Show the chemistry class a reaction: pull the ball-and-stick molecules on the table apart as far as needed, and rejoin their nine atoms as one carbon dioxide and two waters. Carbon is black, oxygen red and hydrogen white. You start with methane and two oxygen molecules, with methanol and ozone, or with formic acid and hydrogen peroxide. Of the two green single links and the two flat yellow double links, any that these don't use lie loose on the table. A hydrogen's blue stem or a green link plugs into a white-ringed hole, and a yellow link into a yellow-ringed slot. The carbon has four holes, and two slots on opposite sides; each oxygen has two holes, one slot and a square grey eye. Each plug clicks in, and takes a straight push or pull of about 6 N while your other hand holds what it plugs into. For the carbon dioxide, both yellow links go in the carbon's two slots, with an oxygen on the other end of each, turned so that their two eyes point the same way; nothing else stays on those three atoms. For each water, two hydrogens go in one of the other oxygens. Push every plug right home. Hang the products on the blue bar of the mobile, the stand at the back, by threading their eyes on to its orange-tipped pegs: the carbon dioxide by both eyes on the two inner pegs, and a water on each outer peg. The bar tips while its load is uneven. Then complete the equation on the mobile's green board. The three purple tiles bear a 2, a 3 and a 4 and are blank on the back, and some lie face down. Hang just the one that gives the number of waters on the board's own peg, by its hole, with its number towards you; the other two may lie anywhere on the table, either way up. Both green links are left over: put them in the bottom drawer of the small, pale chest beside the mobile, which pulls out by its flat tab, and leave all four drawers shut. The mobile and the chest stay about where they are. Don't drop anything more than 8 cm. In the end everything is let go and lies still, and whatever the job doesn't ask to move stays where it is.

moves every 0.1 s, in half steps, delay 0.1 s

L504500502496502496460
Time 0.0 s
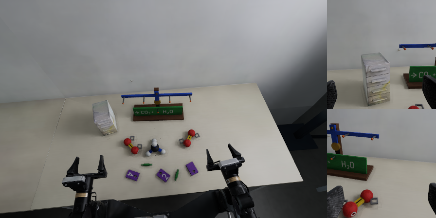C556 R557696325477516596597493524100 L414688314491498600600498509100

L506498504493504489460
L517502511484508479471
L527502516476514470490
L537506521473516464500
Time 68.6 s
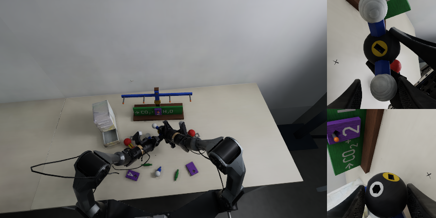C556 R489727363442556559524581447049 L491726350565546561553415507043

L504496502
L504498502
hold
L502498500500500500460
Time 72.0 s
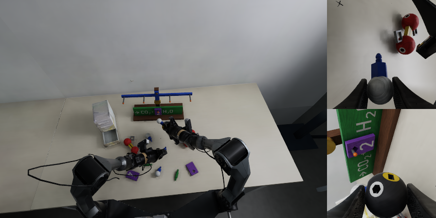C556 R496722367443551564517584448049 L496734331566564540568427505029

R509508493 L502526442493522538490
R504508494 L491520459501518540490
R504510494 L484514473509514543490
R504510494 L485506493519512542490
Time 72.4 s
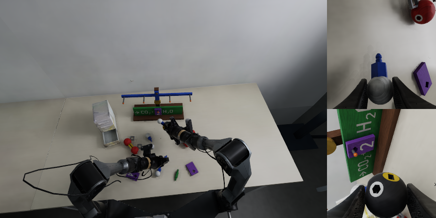C556 R496722367443551564517584448049 L495739321555578529582443497029

R504510494 L487500509525508540490
R504508494 L496498522529508538490
R502506496 L502498528531506537490
R502504498 L506498531531506537490
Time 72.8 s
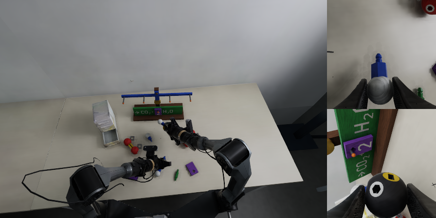C556 R497723366443552564517583448049 L494740321539585537592464486029

L506500529531506538490
L506500525529504540490
L506496521529504540490
L503502514525502536490
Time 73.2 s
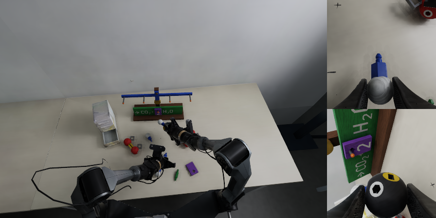C556 R497723366443552564517583447049 L495739325522583551596489475029

L501508510522502532490
L499518508514500521490
L499522508509500513490
L500524506506500506490
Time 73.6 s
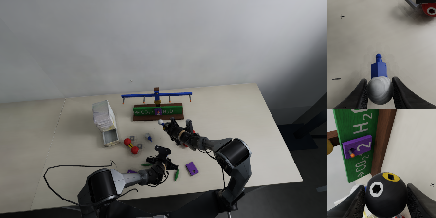C556 R497723366443552564517583447049 L495741326513580558596504473029

L500522506
L500518504
L498520502
L498522502
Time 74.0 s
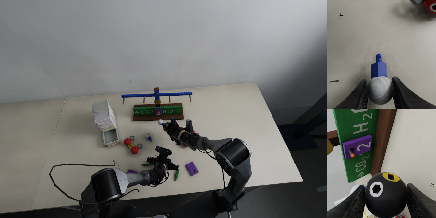C556 R497723366443552564517583447049 L496744327512580559596505474029

L498522500
L496518500
L496514500
L496512498498500502516
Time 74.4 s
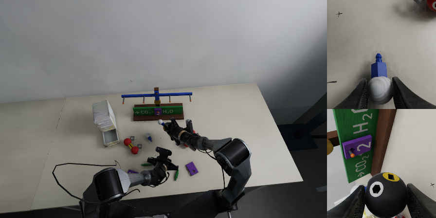C556 R497723366443552564517583447049 L496745327512579560596505474029

L496512498498500504516
L496512498498500504513
L498512498
L498508500
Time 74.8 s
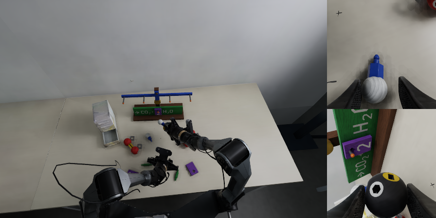C556 R497723366443552564517583447049 L495745327512580559596505474043

L500504500
hold
hold
hold
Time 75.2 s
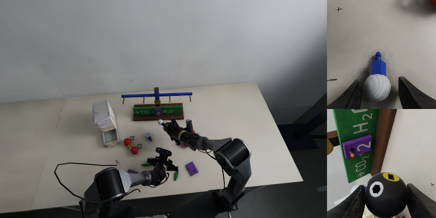C556 R497723366443552564517583447049 L495746327511580559596506474043

hold
hold
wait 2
R498504498498500496490 L497486490
R496508498499498492490 L496474480
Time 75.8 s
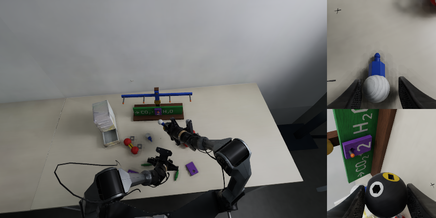C556 R497723366443552564517583447049 L495746327511580559596506474043

R491514491497494482490 L487452465502504504500
R485520487496492474490 L473438454503506508500
R476522476492488469490 L459448455507514517500
R470522470488484469490 L449462462510520525500
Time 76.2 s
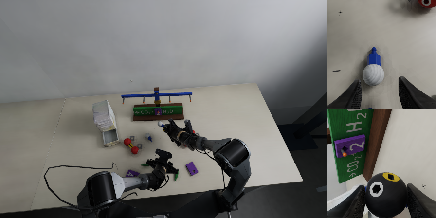C556 R497726364447558561527580447049 L494739321512580559595507471043

R467524459486480471490 L442476469514526531500
R464524451484476473490 L442478475515528535500
R460522445484474475490 L441480479517530535500
R458520441484470477490 L443478484519532536500
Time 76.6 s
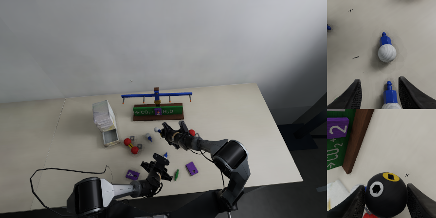C556 R492729358450570551544571445049 L486735316508578562588524459043

R457514435483466481490 L443476486519532536500
R453512430481466485490 L445474488519534536500
R450508424479464488490 L445474490519534536500
R448504422479464490490 L444476492519534536500
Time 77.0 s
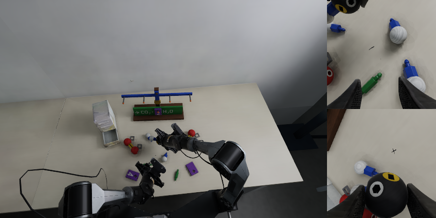C556 R486731346451580534562560449049 L475732312505573568570546446043

R450500420481462492490 L444476494519532534500
R450496418480462496490 L446476494519532534500
R452494418482464499490 L448476496521530534500
R456492424484466501490 L454476498520528532500
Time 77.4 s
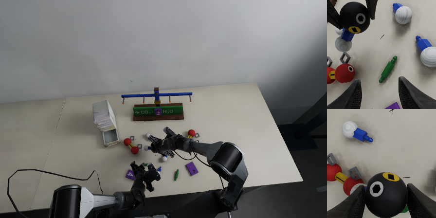C556 R480731336449584518572554456049 L467729311504568573552560440043

R463492437486472501490 L464480501516522523500
R468490447488476501490 L470482502515518519500
R471490454490480501490 L474484502513516517500
R475492458490482501490 L476484504513514517500
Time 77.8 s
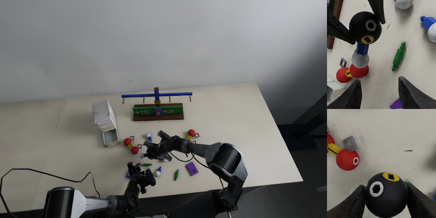C556 R476729327447584506578551464049 L462727311505564577536571439043

R479492464492486503490 L478486504511512515500
R480494468492488503490 L480488502509510511500
R482494473494490502490 L484490503507508509500
R484494473494490502490 L486490503508508507500
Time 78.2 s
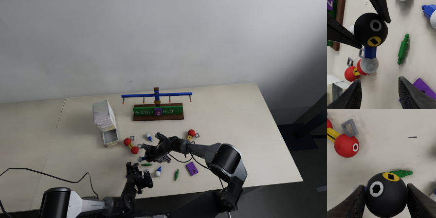C556 R474728323446584500579551467049 L458726311505561579527575440043

R482492473494490502490 L486490505509508509500
R482492473494488502490 L484490505509510509500
R484492477494490504490 L486490505507508509500
R487494481494492502490 L490490503506506504500
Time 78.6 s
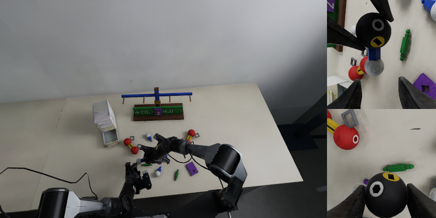C556 R473728321446584497580551470049 L457725311506560580522577440043

R489496485494494502490 L492492503506504502500
R489496487496496502490 L492494503
R491498489 L494494504
R491498489 L494494504
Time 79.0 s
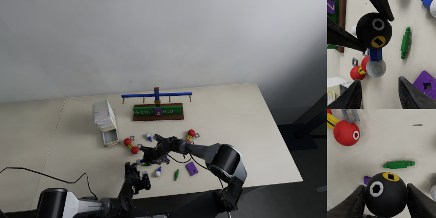C556 R472727320445584496581551470049 L456725311506559580520578441043

R491498489 L496494504
R494498494 L498496502
R498498496
hold
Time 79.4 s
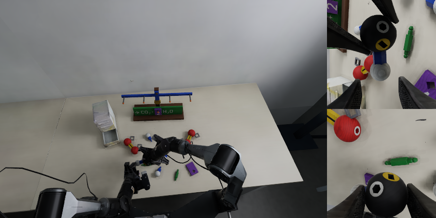C556 R471727319445583494581551471049 L456724311507558581519579442043

hold
hold
L501510512
L504518522
L504524526
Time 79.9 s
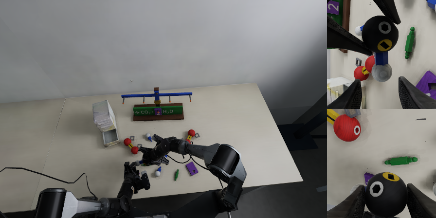C556 R471727319445583494581551471049 L456724313507557582520580443043

L506528523
L505526516
L503522510
L501520510
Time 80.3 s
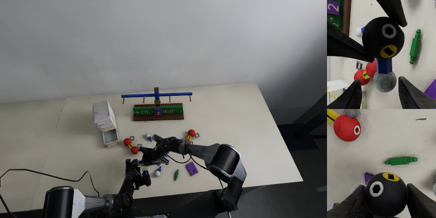C556 R471727319445583494581551471049 L457727317507556582520580443043

L501520510
L501522512
L501522512
L500518506
